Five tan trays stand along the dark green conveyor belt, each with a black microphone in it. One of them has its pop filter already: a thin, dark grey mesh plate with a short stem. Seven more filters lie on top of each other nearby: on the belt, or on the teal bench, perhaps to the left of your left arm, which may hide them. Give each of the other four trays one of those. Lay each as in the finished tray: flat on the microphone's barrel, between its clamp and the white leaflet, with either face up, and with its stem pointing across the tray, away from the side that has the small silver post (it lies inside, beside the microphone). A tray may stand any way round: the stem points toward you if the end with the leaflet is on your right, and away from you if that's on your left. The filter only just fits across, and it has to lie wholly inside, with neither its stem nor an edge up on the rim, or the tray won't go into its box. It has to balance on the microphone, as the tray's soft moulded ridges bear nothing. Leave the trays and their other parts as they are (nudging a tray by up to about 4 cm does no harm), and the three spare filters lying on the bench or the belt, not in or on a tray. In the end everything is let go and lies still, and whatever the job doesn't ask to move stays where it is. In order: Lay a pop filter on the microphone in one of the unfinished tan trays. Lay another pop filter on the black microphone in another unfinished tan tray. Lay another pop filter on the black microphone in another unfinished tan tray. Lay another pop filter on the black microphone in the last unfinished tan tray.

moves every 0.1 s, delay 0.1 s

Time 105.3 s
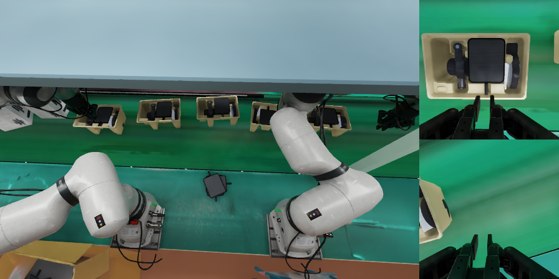C563 R686695361500600500592500462020e567627350 L350693377500600500600500496020e338619258

hold
hold
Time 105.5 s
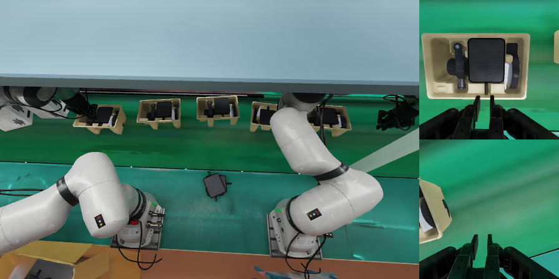C563 R686695361500600500592500462020e567627350 L350693377500600500600500496020e338619258

done
